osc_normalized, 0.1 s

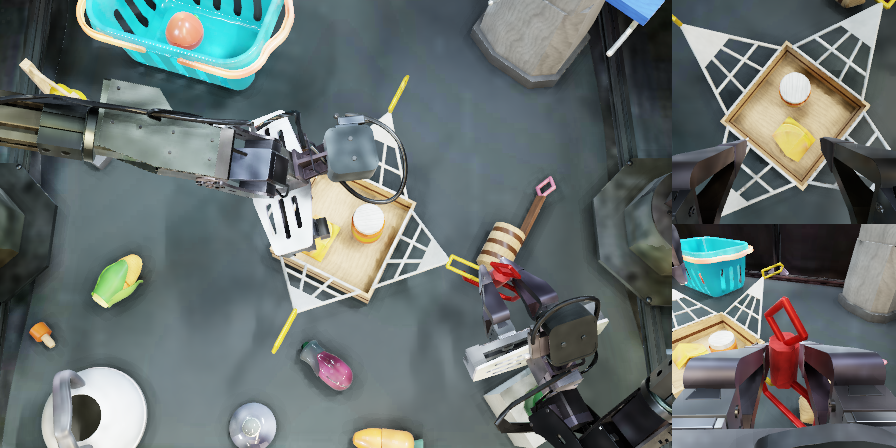R -88 -201 138, 92 31 -24, 32 -95 -1, 18. L 6 7 132, 12 -39 -91, -98 -21 -4, 61. Camera -242 -14 848, 29 0 -96, 0 -100 0

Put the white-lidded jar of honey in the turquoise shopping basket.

[0.000, 0.000, 0.000, 0.000, 0.000, 0.000, 1.00, 0.001, -0.029, -0.017, -0.007, 0.001, 0.004, -1.00]
